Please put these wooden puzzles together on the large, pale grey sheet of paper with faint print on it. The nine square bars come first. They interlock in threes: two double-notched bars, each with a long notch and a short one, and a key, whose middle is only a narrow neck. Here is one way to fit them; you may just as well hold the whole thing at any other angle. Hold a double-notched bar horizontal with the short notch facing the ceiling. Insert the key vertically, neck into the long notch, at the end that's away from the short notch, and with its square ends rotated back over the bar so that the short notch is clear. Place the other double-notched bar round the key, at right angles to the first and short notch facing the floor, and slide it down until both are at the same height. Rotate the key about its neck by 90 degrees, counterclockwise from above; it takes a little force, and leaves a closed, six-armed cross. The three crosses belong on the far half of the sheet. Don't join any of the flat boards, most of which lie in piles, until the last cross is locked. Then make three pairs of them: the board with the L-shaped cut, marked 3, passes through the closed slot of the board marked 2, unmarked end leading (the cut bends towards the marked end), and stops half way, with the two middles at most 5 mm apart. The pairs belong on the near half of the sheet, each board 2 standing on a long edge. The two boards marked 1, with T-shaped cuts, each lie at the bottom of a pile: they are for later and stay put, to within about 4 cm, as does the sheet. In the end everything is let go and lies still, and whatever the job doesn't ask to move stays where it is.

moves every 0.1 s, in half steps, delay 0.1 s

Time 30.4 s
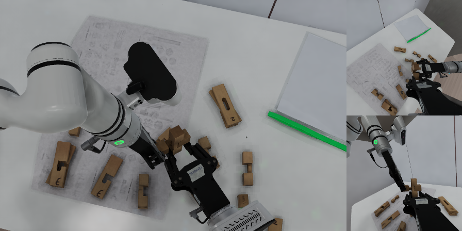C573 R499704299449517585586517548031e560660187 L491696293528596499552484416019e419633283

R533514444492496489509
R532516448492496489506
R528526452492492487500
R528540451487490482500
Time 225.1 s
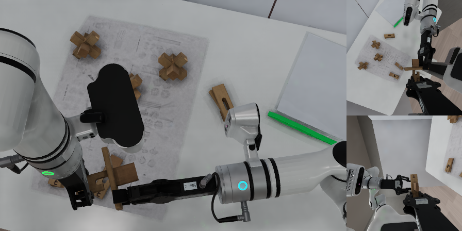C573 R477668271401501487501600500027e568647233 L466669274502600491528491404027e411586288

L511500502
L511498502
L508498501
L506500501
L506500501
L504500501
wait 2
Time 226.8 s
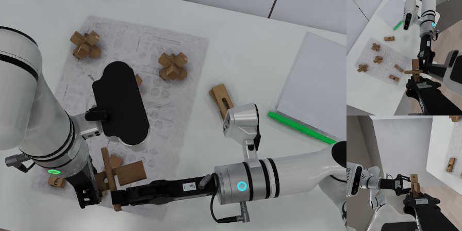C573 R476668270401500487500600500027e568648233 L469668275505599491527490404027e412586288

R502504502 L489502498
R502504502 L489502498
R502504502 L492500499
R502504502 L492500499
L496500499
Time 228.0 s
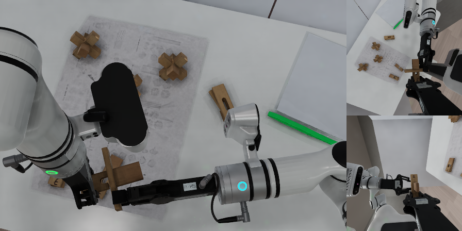C573 R477668270401501487500600500027e568648233 L467669275504600491527490404027e411586288

L473500495
L460502491
R502504500 L447504489
R504506501 L439504486499500508490
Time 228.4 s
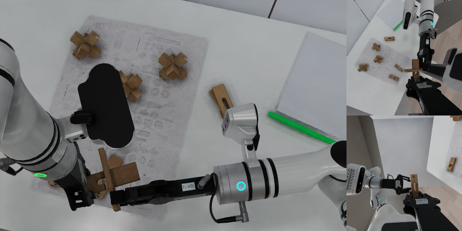C573 R476667270401500487500600501027e568648233 L466668274508599492527490404027e407585286

R504506501 L441506488499500508490
L473500495
L483500497
L486500498
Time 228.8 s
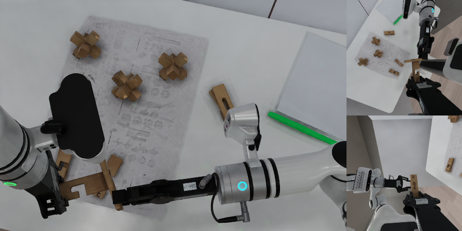C573 R477668270401501487501600501027e568647233 L456669272504600491527491404027e400584283

L487500498
L485500496
L485500496
L487500496
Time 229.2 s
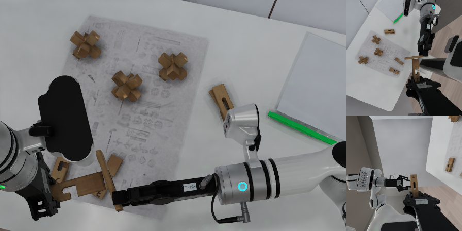C573 R477668270401501487501600501027e568648233 L453669271504600492527491404027e398584281

L495500495
hold
L504500497
hold
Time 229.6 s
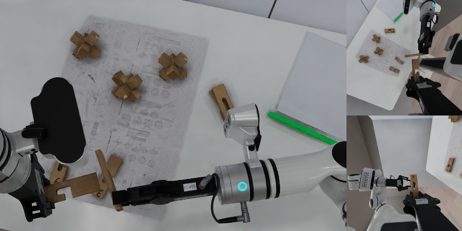C573 R477668270401501487501600501027e568648233 L452669271504600492527491404027e396583280

hold
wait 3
R512500498 L506514501
R523500494 L513528504500496500490
R543500491 L519550505498494500490
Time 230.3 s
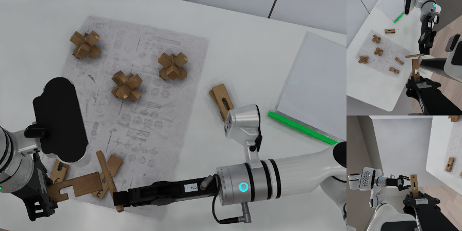C573 R478668269401501487501600500027e569647232 L453671271504600492528491404027e397585281

R553498491 L526562508498494500490
R556498492 L527564505498494500490
R557498490 L529564505498494498490
R561500489 L529566505498492498490
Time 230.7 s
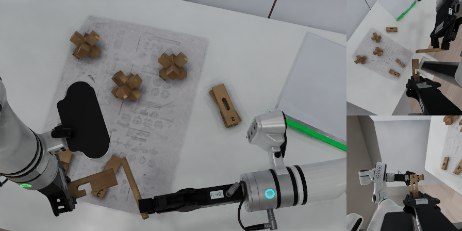C573 R487668267401501486501600501027e572646230 L457682274505600493533491406027e401593285

R563500489 L529568505498492500490
R542500495 L520544501
R534498496 L520544501498496500490
R535498494 L526558508500492500490
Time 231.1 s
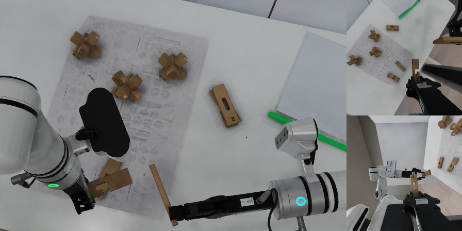C573 R497668264401501486501600500027e576644229 L462693275505600492537491408027e406601288

R541498493 L529570505498492500490
R528498497 L518546501
R518498499 L519544503498494500490
R516498499 L524558508500492500490
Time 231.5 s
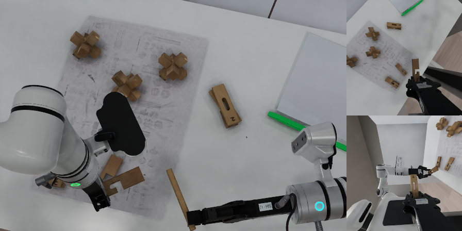C573 R503668263401501487501600500027e577643229 L467704277505600492542491410027e411609289

R518498499 L527570505500492500490
R512500500 L518546501
R505498503 L518544501498496498490
L522558508500494498490
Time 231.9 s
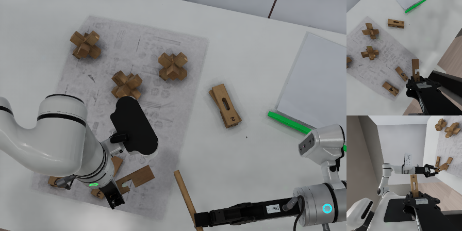C573 R506668262401501487501600500027e578643229 L471715279506600493546491412027e415617289

L523568506498492500490
L516546501
L512538500500496500490
L511540502
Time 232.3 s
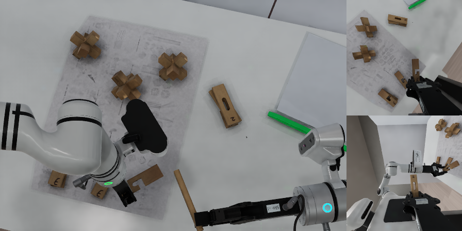C573 R506668263401501487501600500027e578643229 L475725281507599493549490414027e419624288

L510540498498498500490
L508532501
L506524501500498502490
L504520499
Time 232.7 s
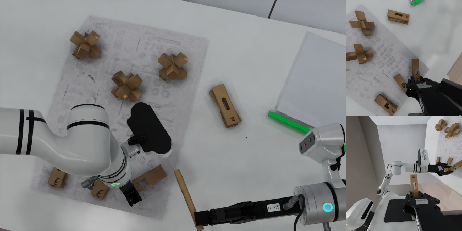C573 R506668263401501487501600500027e578643229 L477732281507599493551490414027e422628286

L504512497
L502510500
L500514500
L500518498
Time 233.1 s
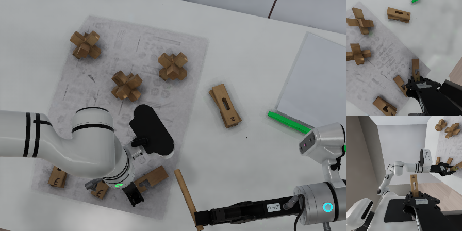C573 R506668263401501487501600500027e578643229 L477734281507600493551490415027e423630286

L500518498
L500512498
L500506498500498500520
L500502498500500500520
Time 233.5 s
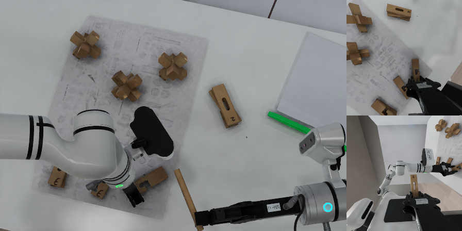C573 R506668263401501487501600500027e578643229 L477737281507600493551490415028e424631285

L500502498500500500517
hold
hold
hold
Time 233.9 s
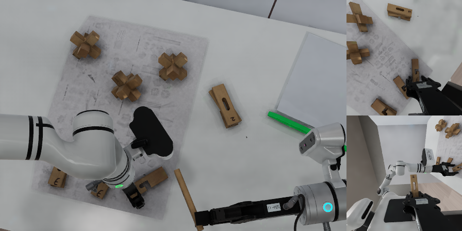C573 R506668263401501487501600500027e578643229 L477737281507600493552490415045e423631285

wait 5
L500484502
L501466504
L487458531512496498500
L471458554524492496500
L462470563528488497487
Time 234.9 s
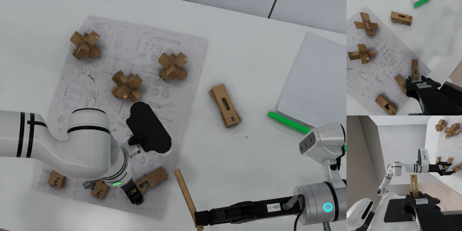C573 R506668263401501487501600500027e578643229 L476731284508600498554494416045e421628286

L465478565528486497487
L475488545520492499492
L473490545520490499500
L472490560526486498500
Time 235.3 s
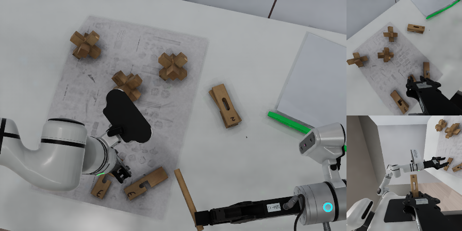C573 R506668263401501487501600500027e578643229 L471727296510598517561508421034e413625286

L472494548520490499500
L473496545520490499500
L470494560526486498500
L474496547520488499500
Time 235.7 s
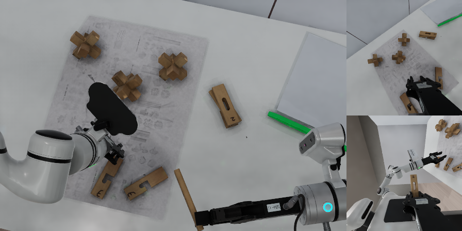C573 R506668263401501487501600501027e578643229 L466726308510593535568519429034e409627284

L473498543518488499500
L473494557526486498500
L474496547520488499500
L473500543518490499500
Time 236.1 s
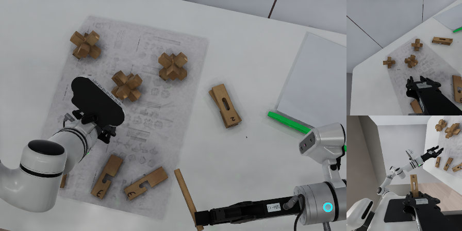C573 R506668263401501487501600501027e578643229 L461724319508586551574529439034e406631281

L472496560526486498500
L472500549522488498500
L472500548520488499500
L470496560524486498500
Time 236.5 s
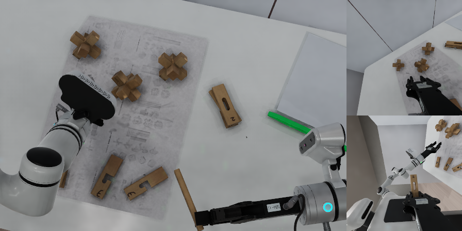C573 R506668263401501487501600501027e578643229 L457723330505576564579536451034e405636277

L472498551520488499500
L479502540516490499500
L482502540516492499500e507526481
L483502533514494500500e505524483
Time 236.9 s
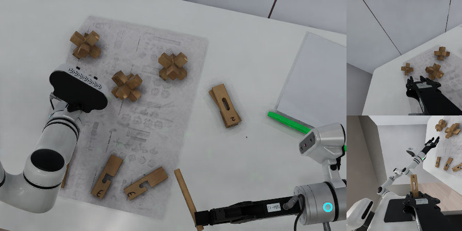C573 R506668263401501487501600501027e578643229 L452722340501566575583541463034e406640274

L484502525510494500500
L488500522508494501500
L493500517506496499500
L498500514
